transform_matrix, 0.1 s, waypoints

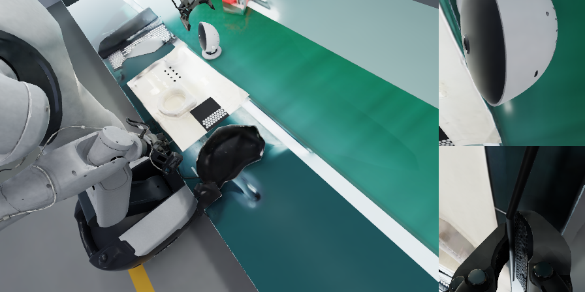R 142 -145 21, 45 24 -86, -89 -2 -46, 3. L 559 158 152, 18 -2 -98, 98 -13 18, 121. Camera 187 -578 625, 14 43 -89, 78 -60 -16
right matrix: 0.128 -0.886 0.446 0.142 -0.970 -0.017 0.244 -0.145 -0.209 -0.463 -0.861 0.021; gripper: 0.003
left matrix: 0.129 0.976 0.177 0.559 0.992 -0.126 -0.024 0.158 -0.001 0.179 -0.984 0.152; gripper: 0.121

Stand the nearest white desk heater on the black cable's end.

right matrix: 0.145 -0.886 0.440 0.142 -0.965 -0.030 0.259 -0.140 -0.217 -0.462 -0.860 0.016; gripper: 0.000
left matrix: 0.105 0.980 0.169 0.560 0.995 -0.102 -0.023 0.138 -0.005 0.171 -0.985 0.119
